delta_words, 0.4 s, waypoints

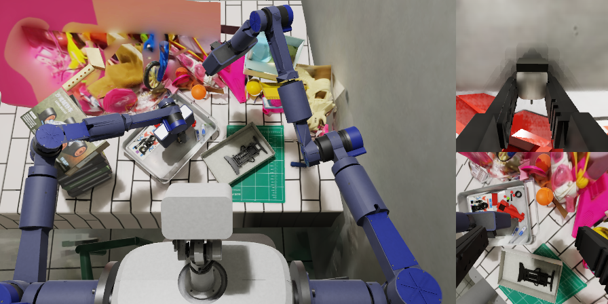R -31 1008 584, -37 92 10, 72 22 66, 66. L -180 1296 456, 0 100 -1, -70 0 -71, 19. Camera 1317, 0 96 29, 100 0 0

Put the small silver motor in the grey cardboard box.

R right 0 open 1 L right 3 up 53 away 2 tipaway 0 close 10
